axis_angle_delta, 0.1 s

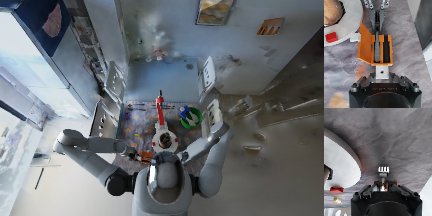R 230 60 13, 10 72 -69, -99 14 0, 16. L 235 195 18, -5 -40 -91, -99 13 -1, 30. Camera -87 26 1425, 50 -1 -87, 3 -100 2

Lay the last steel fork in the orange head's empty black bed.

right position: 0.5 -0.2 4.1; rotation: -0.14 0.28 -0.95 3.8; gripper: 1.6
left position: 0.0 0.0 0.0; rotation: 0.86 -0.13 -0.49 0.1; gripper: 0.0
